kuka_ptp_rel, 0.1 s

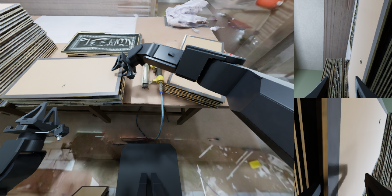R joints -65 2 79 -60 47 20 -47, 588 185 123, -17 83 -53, -5 53 85, 48. L joints -55 -78 -16 122 -55 53 -55, 353 375 176, 100 7 -1, 0 -13 -99, 33. Torso joints 0. Base. Camera 217 23 481, 51 0 -86, 1 -100 0

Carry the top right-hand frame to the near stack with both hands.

R: PTP_REL {A1 0.00, A2 1.56, A3 0.05, A4 -1.04, A5 -0.09, A6 -0.13, A7 -0.24}
L: GRIP(33.7)
